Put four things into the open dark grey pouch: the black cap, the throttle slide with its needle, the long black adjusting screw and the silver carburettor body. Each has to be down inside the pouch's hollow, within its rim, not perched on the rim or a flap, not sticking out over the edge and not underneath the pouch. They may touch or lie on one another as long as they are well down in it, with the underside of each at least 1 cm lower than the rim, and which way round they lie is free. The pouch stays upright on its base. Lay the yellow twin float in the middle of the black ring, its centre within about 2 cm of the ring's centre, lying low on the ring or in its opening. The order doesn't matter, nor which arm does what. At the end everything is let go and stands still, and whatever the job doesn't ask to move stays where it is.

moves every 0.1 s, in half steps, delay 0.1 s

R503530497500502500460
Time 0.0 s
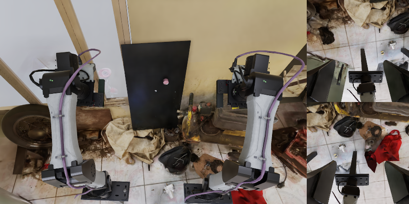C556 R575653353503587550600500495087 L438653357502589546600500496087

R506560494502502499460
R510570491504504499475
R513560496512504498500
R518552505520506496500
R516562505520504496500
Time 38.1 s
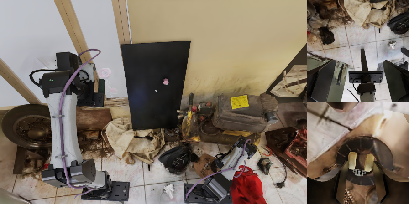C556 R622836342541586531548508413045 L438653357502589546600500496087

R493510485495504504490
R498504492
hold
hold
R503498503
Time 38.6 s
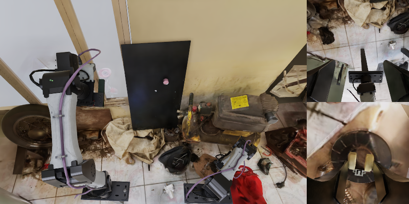C556 R621838340540587527547506412045 L438653357502589546600500496087

hold
hold
R501498502502498499536
R501498502502498499536
R501498502502500499532
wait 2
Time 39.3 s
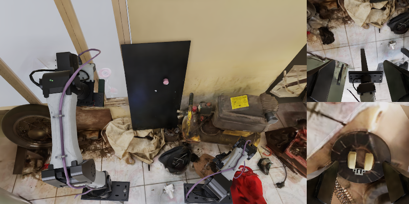C556 R621838340540587527546506412080 L438653357502589546600500496087

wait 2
R513486513
R523474524
R522448522
R522420522
R521384527
R520366529504502494500
R492392534507510483500
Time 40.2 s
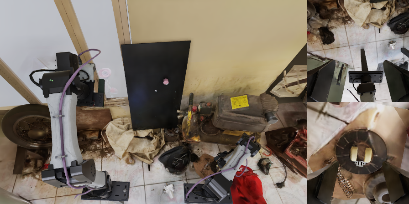C556 R621828340539588526546506411080 L438653357502589546600500496087

R464426539508518474500
R459458536508520474500
R449478531510526472500
R459488528512534465500
R464496518510534467500
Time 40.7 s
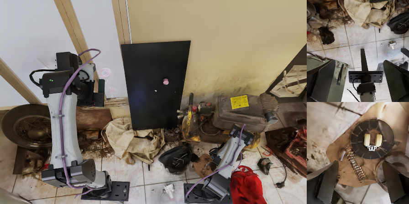C556 R612818345550583525541503409080 L438653357502589546600500496087

R445510505507534468500
R450512501505538469500
R458510501505538469500
R478522503503532476500
R500530494498526482500
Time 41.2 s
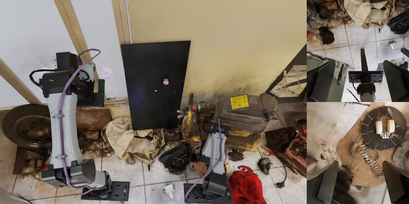C556 R598821350565573521529502404080 L438653357502589546600500496087

R510538480494520487500
R507534470491514490500
R502528474489510493500
R501524479489508493500
R501520485490506495500
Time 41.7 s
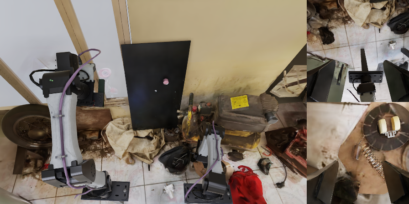C556 R599827352571569516519503402080 L438653357502589546600500496087

R500520485490504495500
R496520482490502495500
R496520480489502493500
R496514480487502494500
R498508482488502495500
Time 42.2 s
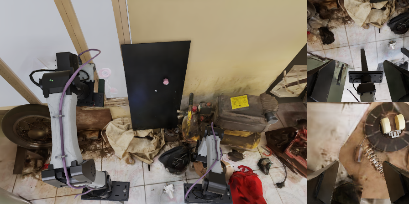C556 R599830353571568515518504402080 L438653357502589546600500496087

R500502481490500495500
R500502481490500495500
R501502483490500495500
R500502481490500495500
R499502484492500496500
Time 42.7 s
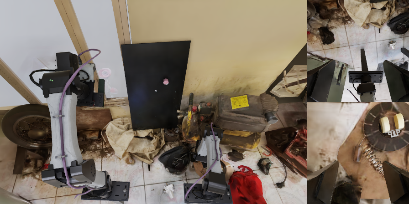C556 R599831352572568514517503402080 L438653357502589546600500496087

R498502488495500497500
R498502492
hold
hold
hold
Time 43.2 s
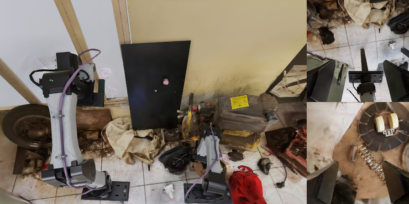C556 R599831350573567512517499402080 L438653357502589546600500496087

hold
R500504506500504500460
R499508511500506500460
R497512511500508500471
R496510506500508500494
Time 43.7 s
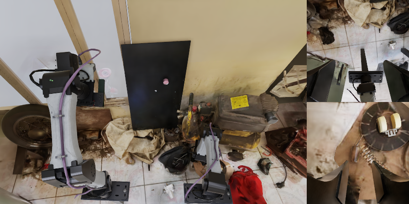C556 R599832353573567512515500401039 L438653357502589546600500496087

R495512497498510501500
R496514495496510501500
R496514499496512501500
R497512499496510501500
R500500500500500500500
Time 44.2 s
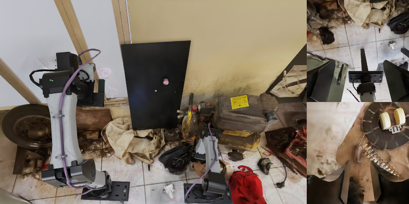C556 R598834352574567507511499401036 L438653357502589546600500496087

R500500500500500500500
R500498494
hold
R501498502507500502500
R503498503512500505500
R504498507519502507500
R502498508522502510500
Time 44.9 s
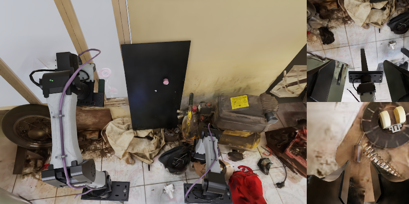C556 R598834353574567508510501401036 L438653357502589546600500496087

R501500510525504513500
R500502515528504514500
R499502517530504514500
R498502520531504511500
R497506516526502510500
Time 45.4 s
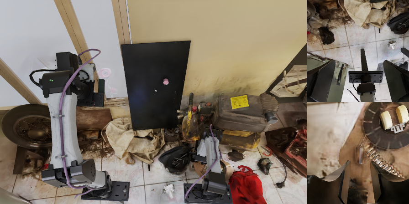C556 R600834353572568513507511401036 L438653357502589546600500496087

R496512514520500508500
R496514514515500508500
R499516515513500506500
R499516523513500506500
R500514527513498506500
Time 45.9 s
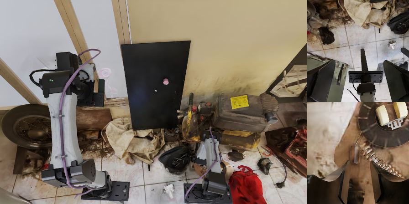C556 R599837351572568515506515401036 L438653357502589546600500496087

R499512521513498506500
R499508515511498507500
R498506513509498508500
R500500519511498507500
R500498521511498507500
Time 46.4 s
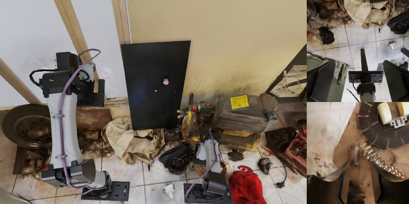C556 R599840352571568516506516402036 L438653357502589546600500496087

R500498521511498507500
R500498521510498505500
R500498519509498503500
R499496517507498502500
R499498511
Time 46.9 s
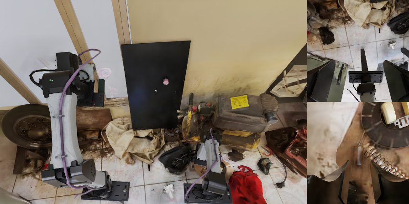C556 R599840353570569518506520402036 L438653357502589546600500496087

R500498506
hold
hold
hold
R503500501500500500465
